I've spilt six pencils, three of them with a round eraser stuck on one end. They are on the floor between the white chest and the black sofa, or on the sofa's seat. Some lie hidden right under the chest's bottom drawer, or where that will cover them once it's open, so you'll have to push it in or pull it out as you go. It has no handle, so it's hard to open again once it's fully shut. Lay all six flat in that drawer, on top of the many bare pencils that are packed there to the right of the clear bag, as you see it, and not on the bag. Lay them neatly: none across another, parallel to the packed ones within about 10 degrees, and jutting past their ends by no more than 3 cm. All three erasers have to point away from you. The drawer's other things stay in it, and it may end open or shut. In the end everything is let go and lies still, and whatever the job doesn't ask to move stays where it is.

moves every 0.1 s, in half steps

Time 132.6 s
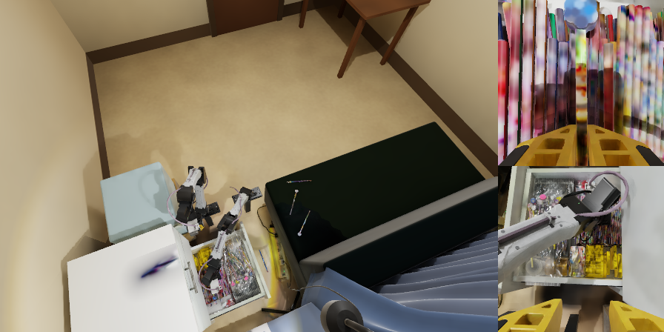C562 R436848331522582448408501462031 L446953268487587452409470470005

hold
L500500500500500500514
L500500500500500500511
L500500500500500500507
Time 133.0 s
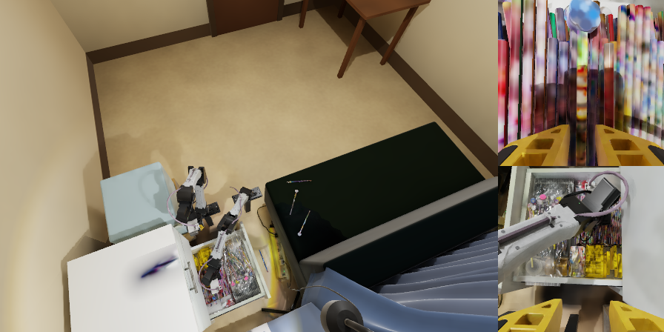C562 R436848331522582448408501462031 L446953268487587452409470470016

hold
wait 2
L498480495496500500500
L496462490493500502500
L494436483490500504500
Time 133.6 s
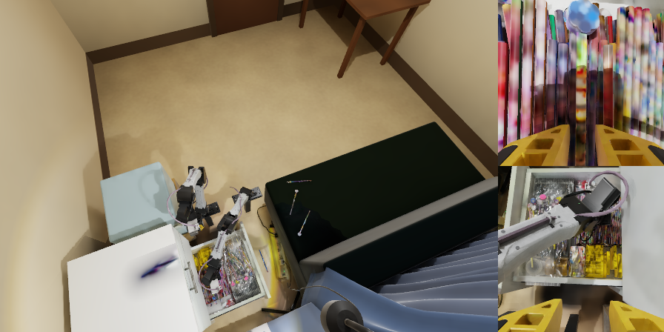C562 R436848331522582448408501462031 L446953268487587452409470470016

L492410477485500505500
L490382470480500507500
L491354462477500510500
L492362465477500510500
L492372471479500509500
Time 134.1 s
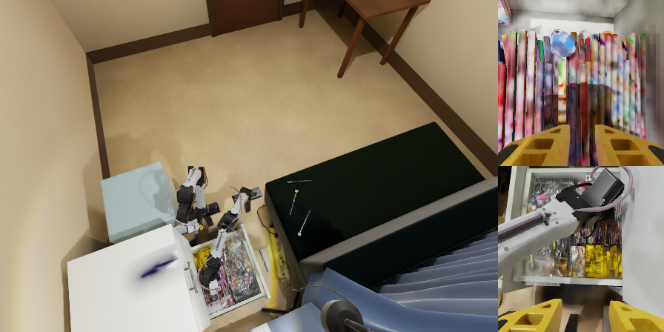C562 R436848331522582448408501462031 L445943265485583447410466472016

L515382484487502506500
L535380492490504504500
L548374498492506503500
L566380507495510502500
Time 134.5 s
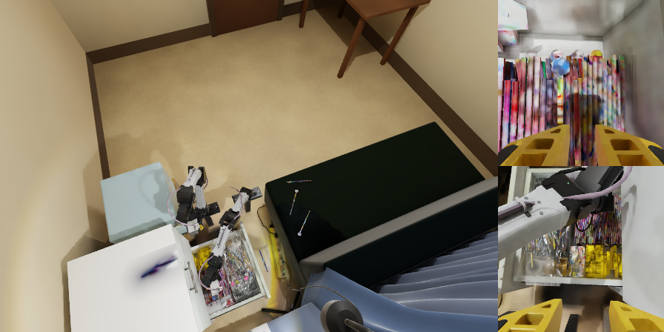C562 R436848331522582448408501462031 L449931263484581444411463473016

L574400519500516500500
L578420531504520500500
L552442527504518500500
L550444531503520499500
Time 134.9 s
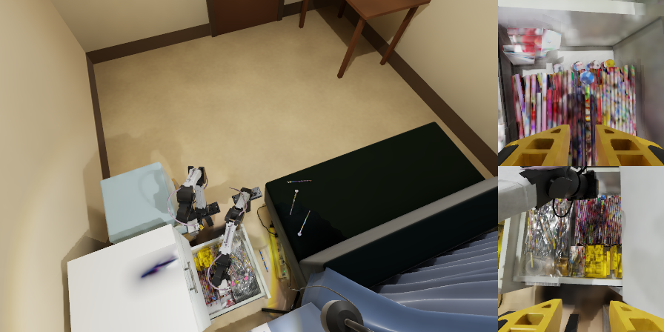C562 R436848331522582448408501462031 L462924265483583447410465475016

L554442537503522499500
L567434542504524500500
L555434528499518502500
L555434528497520501500
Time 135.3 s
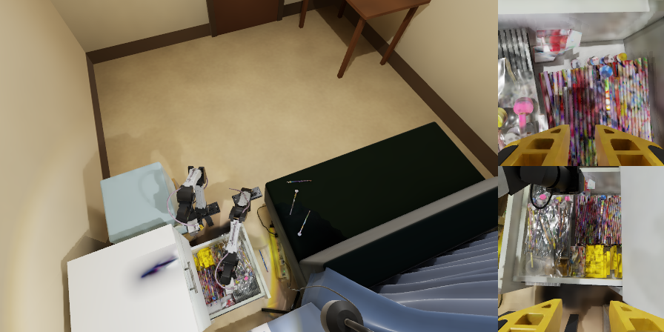C562 R436848331522582448408501462031 L472919268480585451408467479016

L555440539502522501500
L565442547504524500500
L551446533500520500500
L553444534498520499507
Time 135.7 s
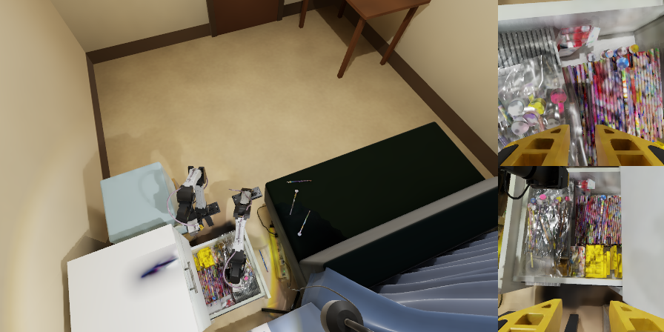C562 R436848331522582448408501462031 L481916271479587455407468483016

L555444541500522500507
L565440547500524500500
L551444535497520501500
L552444538496520499500
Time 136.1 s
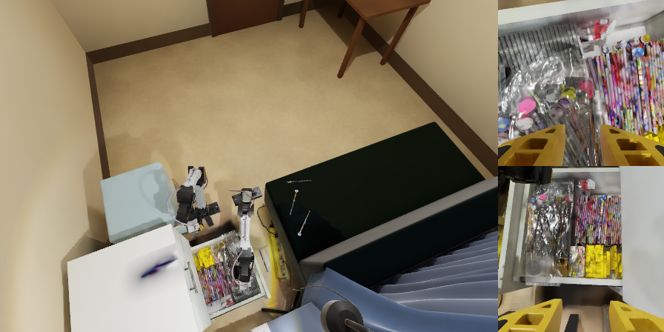C562 R436848331522582448408501462031 L493913276477589460405470488022

L551448546498524499500
L560442550498524499500
L548444536496520500500
R526508489503502503500 L550442537494520500506
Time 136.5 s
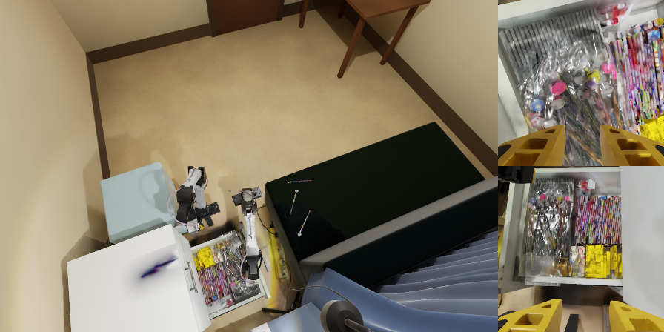C562 R436848331522582448408501462031 L502911281476591465404472492022

R551514475508502507500 L548440541494522500506
R565522466512506509500 L560432543492524499500
R537518472510514506500 L547432529489518500500
R534516468510518508500 L547430527487520499500
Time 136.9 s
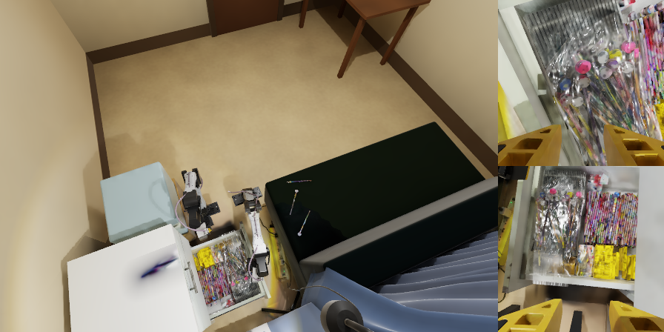C562 R447851328521586454409500458031 L512910288475592471404473497027

R546514465507516509500 L548430532488522497500
R565510461507512509500 L558428538488522497500
R546506466503514508500 L549430528486518499500
R546508466502514507500 L549428528484518498506
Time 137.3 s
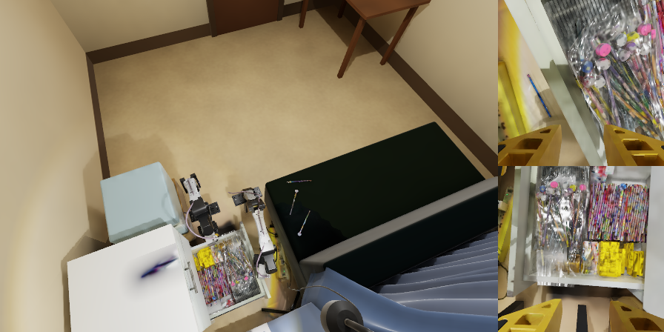C562 R456855323516590460409498459031 L521908293475593474403474502027

R554506466502512507500 L546428536486520497506
R569512461503510508500 L557428542488522497500
R553512469503510508500 L546432531486518497500
R552514473502510507505 L548434530484518496500
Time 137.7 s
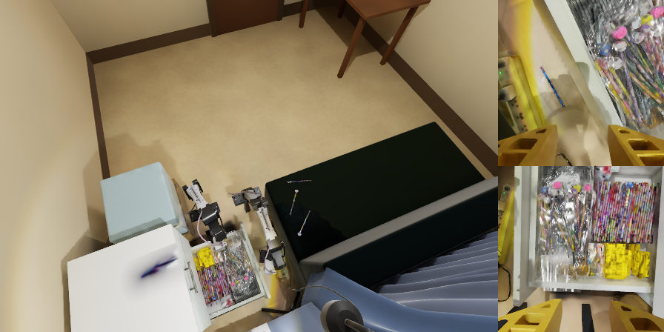C562 R467859318510593465408496461032 L532904299475594477403476508033

R558512473502508507505 L547440538487520495500
R570518470503508508500 L558438544487520495500
R555518476503508508500 L547440534487518495500
R554520478503508508500 L544440535487518495507
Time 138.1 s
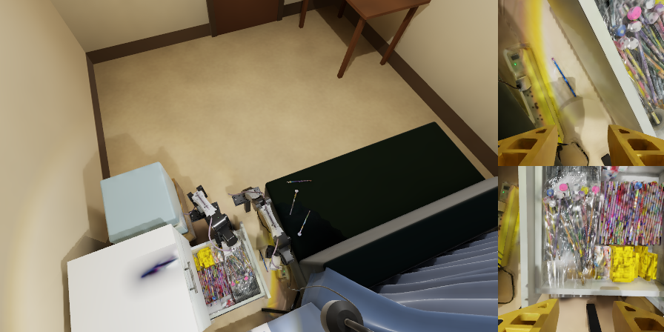C562 R476863314507595468408494462036 L540901304475594478403477512033

R559520481502506507500 L547444540487520495507
R572526475502506507500 L556450548490520494500
R554526483503506508500 L547454540490516494500
R554528483502506507500 L545458539490516494500
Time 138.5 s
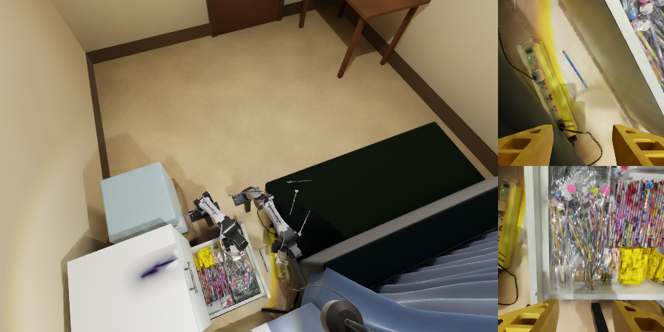C562 R487868311502596472407491463036 L550897311476595478404480518039

R560528485500506506500 L547462544491518494500
R573534484502504507500 L557460553492518493500
R556532490502504507500 L548466543492516493500
R556536490500504506500 L545474544494516493500
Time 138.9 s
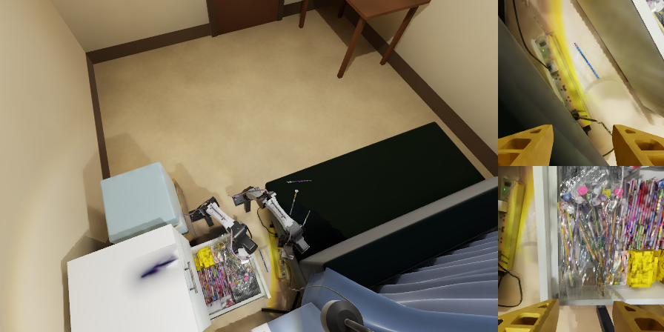C562 R496874309499597475407490464036 L559894317479595478404484522039

R559536491498504506500 L544478547494518493500
R569544493500504506500 L555478556494518493500
R553540497500504506500 L544482547496516494500
R550544498500504506506 L542484547494516493500
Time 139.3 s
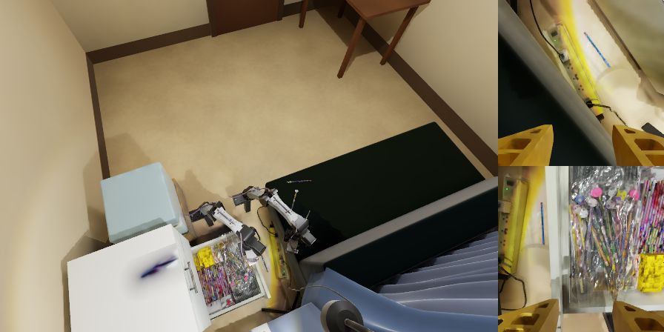C562 R506882308496597477407488464037 L569891325482596477405489528039

R554544500496504505506 L540490550495518496500
R564554502496502505500 L547488560495518496500
R553548502496502505500 L538488550495514496500
R553550502496502505500 L538492550496516494500
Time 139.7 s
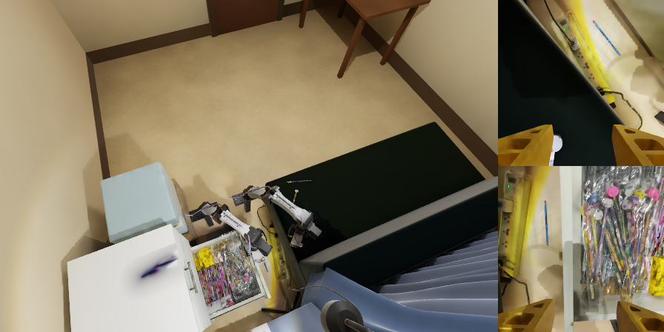C562 R513889309494597478408486464041 L576890332484596477405492531039

R553552502492502503500 L537494553495516496500
R561562505492502503500 L544492563494516493500
R546554508494502504500 L535492553495514496500
R542560508496502505500 L531492553495516496500
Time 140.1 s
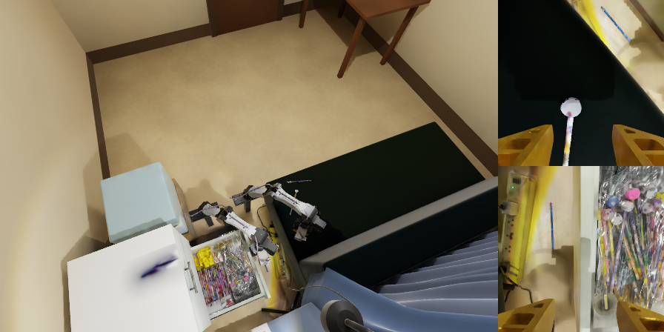C562 R521898310493597477408485464041 L585890341487596477407496536039

R543562506492502503500 L532492556493516495500
R548576510493500506500 L541492566492516493500
R533570515496500509500 L530492555493514495500
R526580517498500510500 L524492555493516495500
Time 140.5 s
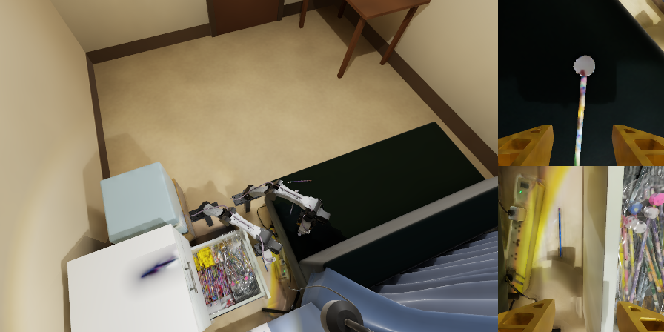C562 R528906311494597475408485464041 L592890350490597476408500539039

R525582512494502509500 L525492555491516494500
R526594515494500509500 L534492565491516494500
R517584517497500512500 L524492553491514496500
R512588520499500513500 L509492525492512499500
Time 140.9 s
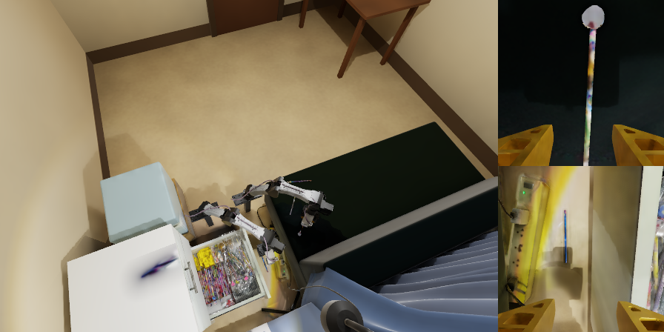C562 R533917312494596474408485464041 L599890360493597475410505543039

R513590516496500509500 L495494502493512502500
R513600516494500509500 L490494494493508502500
R503586519497500512500 L488496493494506504500
R499588519497500514500 L484496496495506507500
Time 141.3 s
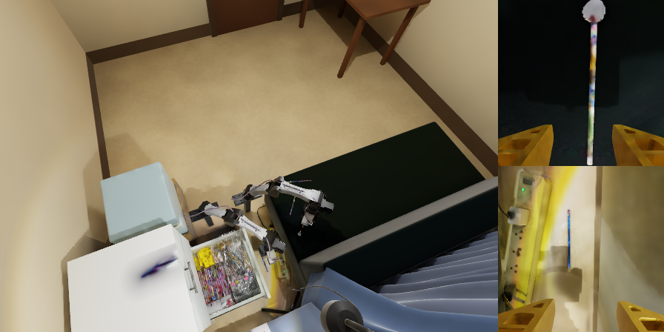C562 R536929314494596473408484464041 L599890361494596475411506545039

R501592513494500510500 L484496496494506504500
R499604513494500510500 L490496494495504502500
R492590516497500512500 L489498496
R487590516497500512500 L490498498
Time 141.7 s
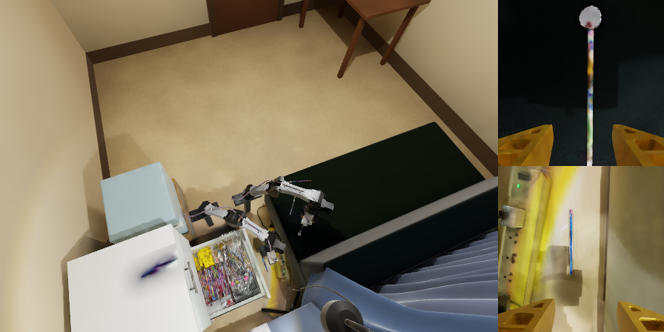C562 R537941314493596471408483465041 L599889360492596473412506546039

R490592513494498509500 L493498502
R490602513494498510500 L495498502
R483590517497498514500 L497496501
R480592518497498514500 L499494502
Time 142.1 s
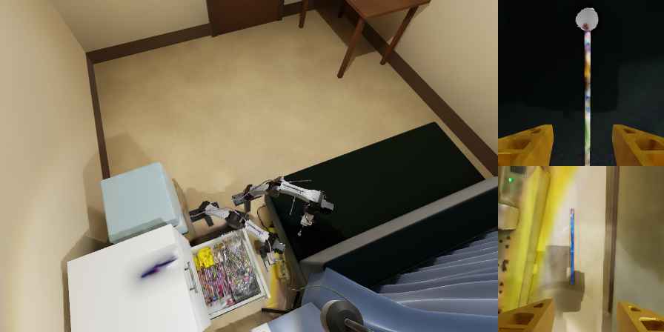C562 R537953314493595470408482465041 L598890360491596473412505546039

R482592512496498511500 L500492500
R480602512494498510500 L500492500
R477588515496498511500 L500494500
R474590518497498514500 L500492500
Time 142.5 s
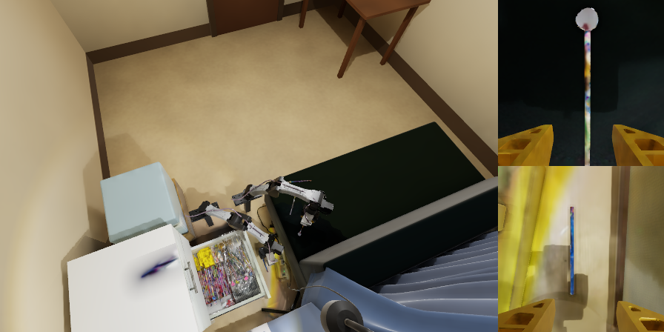C562 R536965314492595468408481465041 L598890360491596473412505546039

R478592513496498511500 L499494502
R480598512494498509500 L501494503
R478584513496498511500 L499494502
R478574513496498511500
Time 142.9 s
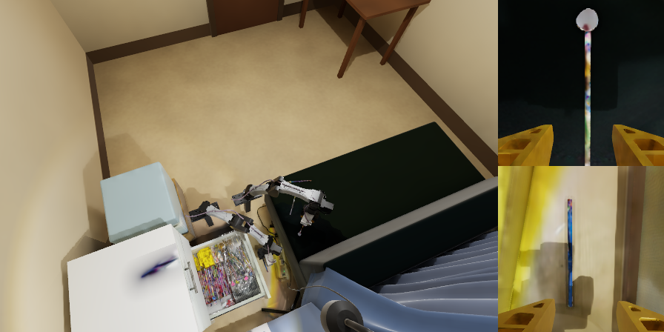C562 R534977315491594468409479465041 L598889360492596472412506546039

R486564509494498509500
R493556508495498507500
R495548507496498505500
R503536503493498502500
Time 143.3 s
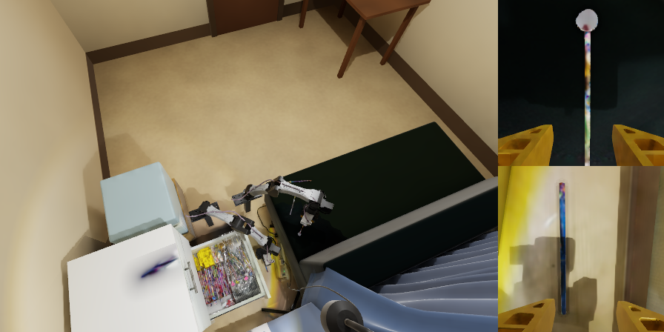C562 R532985316488594468409477465041 L598889360492596472412506546039

R508528501494498500500
R506526500493498502500
R504528501495498502500
R503528503495498502500
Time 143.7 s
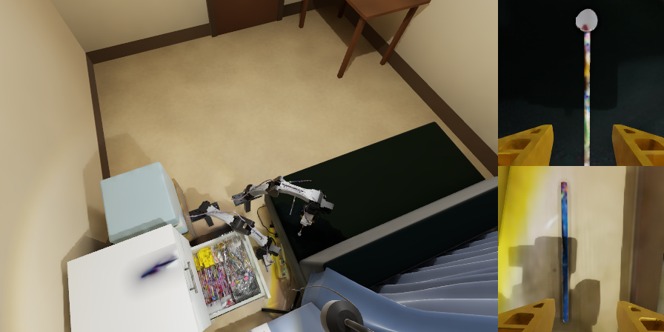C562 R532988316489594468409477465041 L598889360492596472412506546039

R503528503495498502500
R504522501495496502500
R504516501493496502500
R506512502493498502500
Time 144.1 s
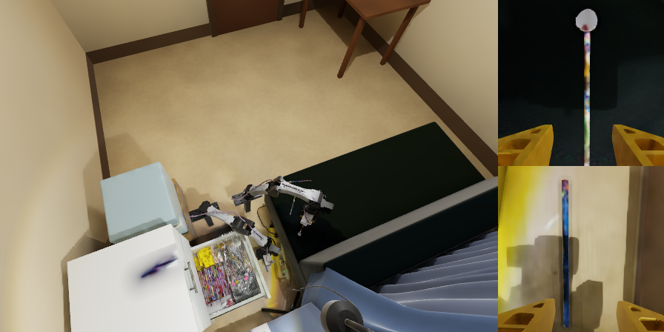C562 R532990316489594468409478465041 L598889360492596472412506546039

R501510503495498502500
R500510504496498505500
R500510504496496505500
R500510504497498503500
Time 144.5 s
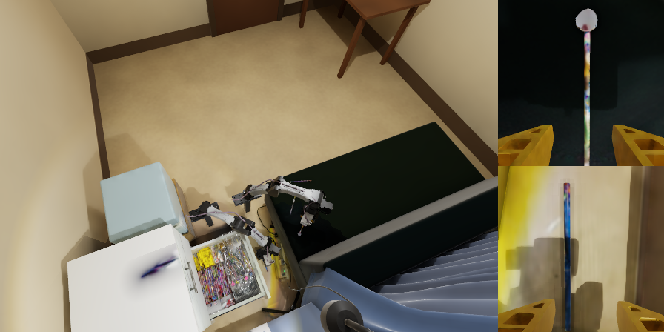C562 R532991315489594466409477465041 L598889360492596472412506546039

R498506506
hold
hold
hold
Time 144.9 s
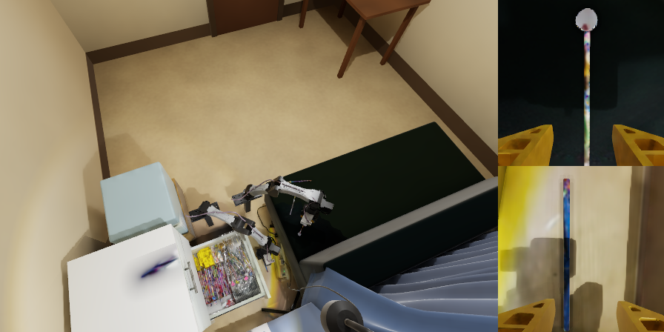C562 R532991316488593465410476465041 L598889360492596473412506546039

R496516511
R491532522
R487548532
R476558538
R470550531502502505500
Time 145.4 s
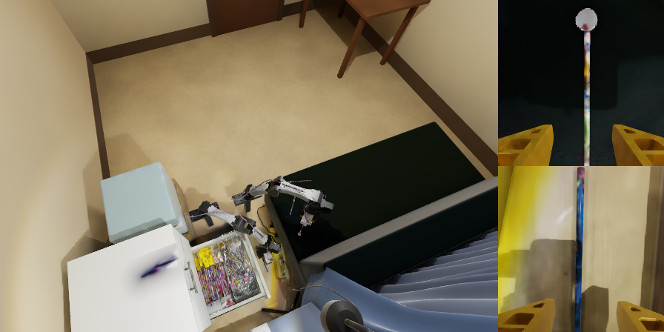C562 R533997319491593464410477464041 L598889360492596473412506546039

R471546523502502505500
R477540515
R482536512
R487532512
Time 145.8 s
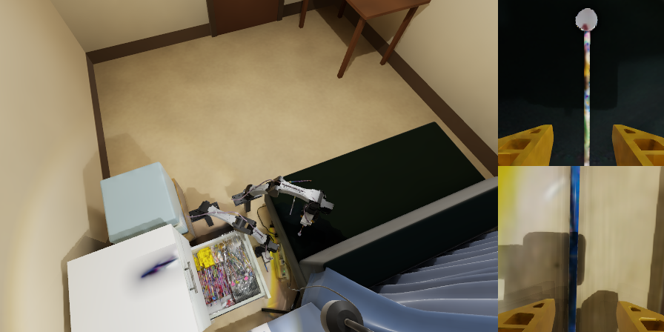C562 R530999322488593465410475463041 L598889360492596473412506546039

R497524507
R506516502
R510514497
R508514497
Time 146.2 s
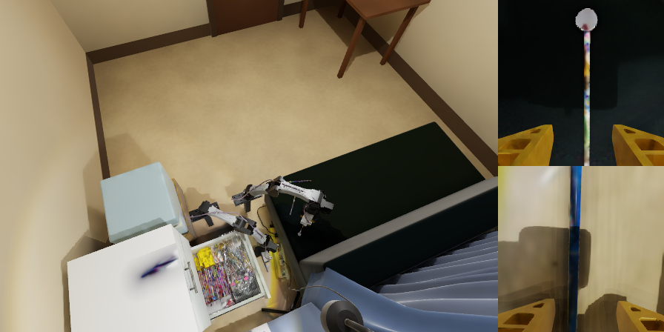C562 R529999322488593465411475463041 L598889360492596473412506546039

R505516498
R503512499
R502506501
R497506501
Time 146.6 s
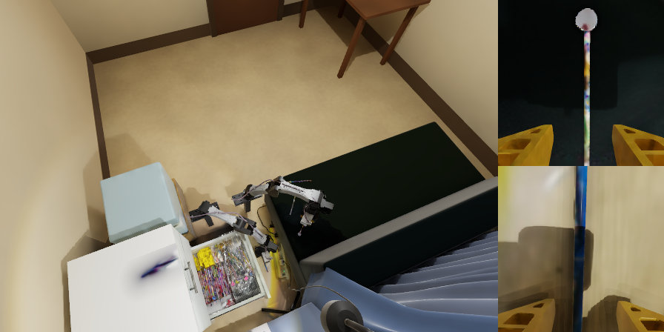C562 R530999322488593465410475464041 L598889360492596473412506546039

R497506503
R497506503
R497506503
R497506503
R497506503
R497506503
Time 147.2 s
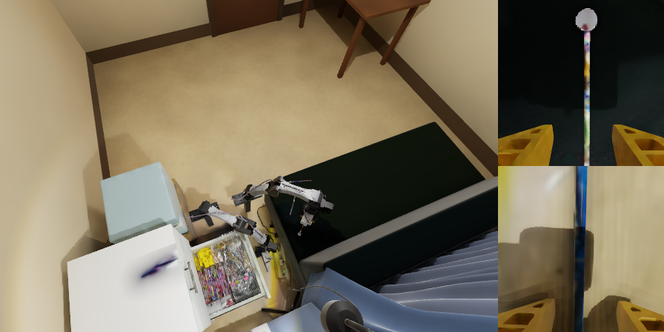C562 R530999322489593464410475464041 L598889360492596473412506546039

R497510503502502501479
R497512503502500501479
R495510502502500501470
R495506502501500503479
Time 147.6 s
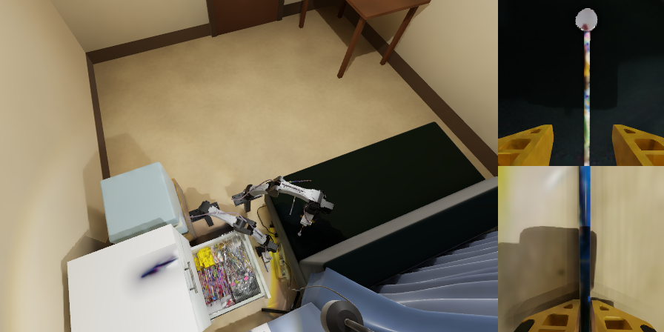C562 R530999322489593464410476465006 L598889360492596473412506546039

R495504502501500503495
R496504500502500501495
R495504502502500501495
R497474501
R497444501
R501398498
R522354489
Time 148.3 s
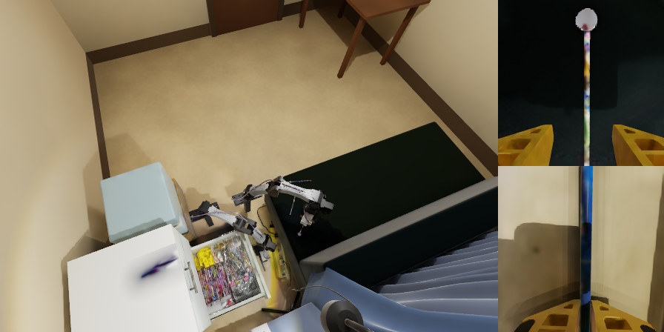C562 R525999324483593467411471464006 L598889360492596473412506546039

R546362477498500488495
R559346470496500483495
R544342475496500488495
R530332478499498491495
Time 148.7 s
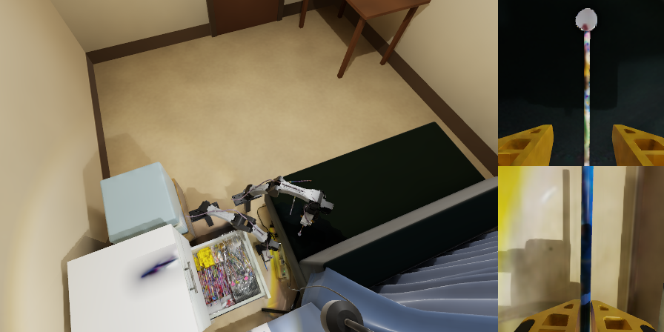C562 R529987322485593466411472464006 L598889360492596473412506546039

R534320473498498488495
R534360475498498488495
R529360475498498488495
R519356475499498491495
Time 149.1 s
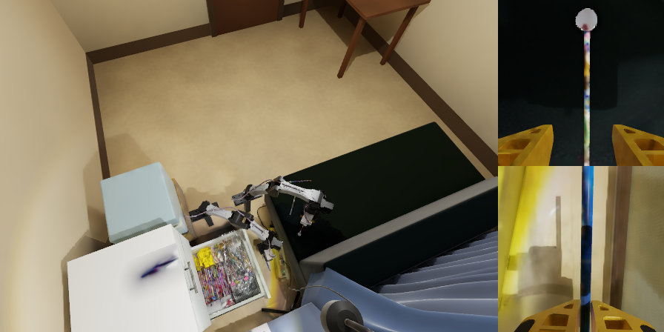C562 R532971321486593466411473464006 L598889360492596473412506546039

R523330468499498487495
R534348464495500481495
R538338459494500478495
R524332460496498483495
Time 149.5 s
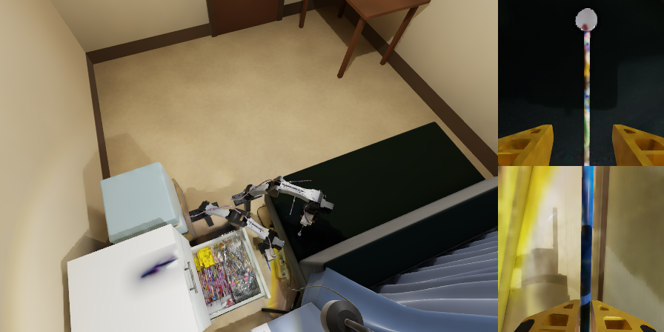C562 R532954319485593467411473464006 L598889360492596473412506546039

R520364467497498486495
R523346458495498481495
R510334454497498481495
R507358462497498481495
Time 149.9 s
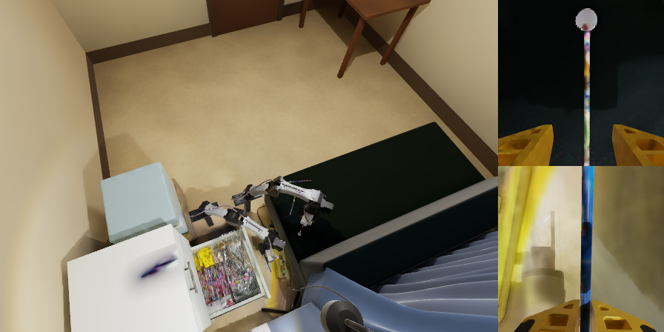C562 R532940316485593468411473463006 L598889360492596473412506546039

R506344453495500479495
R483340450498500482495
R465332441498500482495
R475360449497500481495
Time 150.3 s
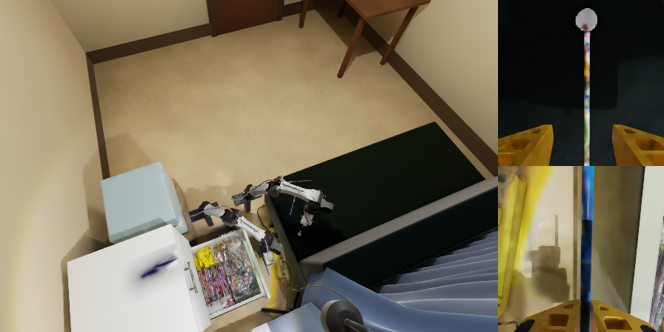C562 R527924309486594470410475465006 L598889360492596473412506546039

R468382451495498481495
R454408458498498484495
R436418462503496488495
R450430469502498490495
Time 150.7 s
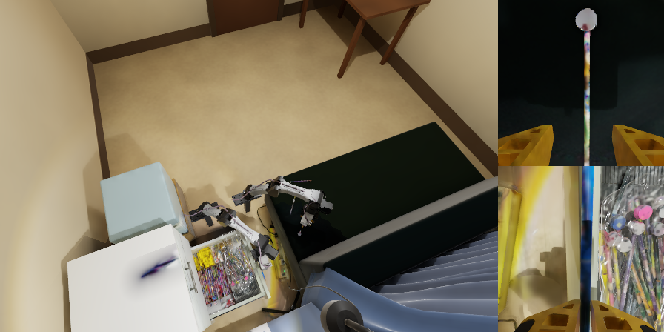C562 R520916302489595470408479466006 L598889360492596473412506546039

R443442469500498489495
R434454472502498490495
R423456472504496491495
R439452474500498489495
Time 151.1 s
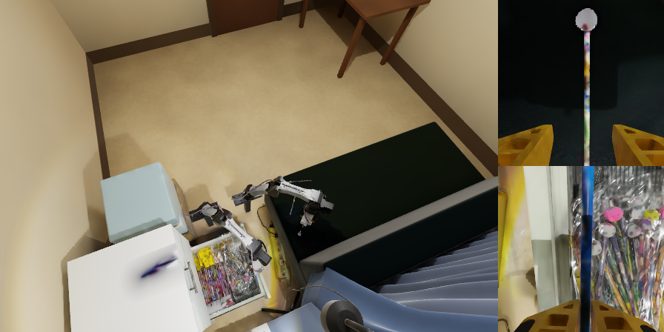C562 R510915297489596473407480468006 L598889360492596473412506546039

R439456474498498488495
R434466476500496489495
R423472478502496490495
R438468482499496491495
